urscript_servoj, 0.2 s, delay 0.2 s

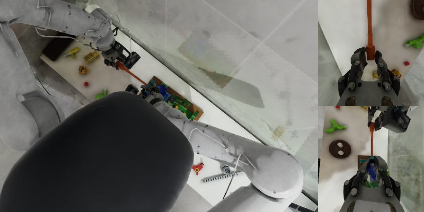R joints -158 81 143 -118 -15 22 16, 289 150 126, 23 72 -65, 92 5 38, 10. L joints 135 35 -101 -106 37 -35 -8, 316 330 44, -4 -27 -96, -100 -5 6, 22. Camera 156 -38 994, 14 12 -98, 65 -76 0
servoj([-2.7530, 1.4058, 2.5030, -2.0587, -0.2698, 0.3890, 0.2767]) # right
rq_move(234) # right
servoj([2.3586, 0.6123, -1.7567, -1.8464, 0.6502, -0.6153, -0.1317]) # left
rq_move(208) # left

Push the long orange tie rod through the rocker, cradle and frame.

rq_move(255) # right
servoj([2.3690, 0.6342, -1.7741, -1.8643, 0.6175, -0.5968, -0.1554]) # left
rq_move(255) # left
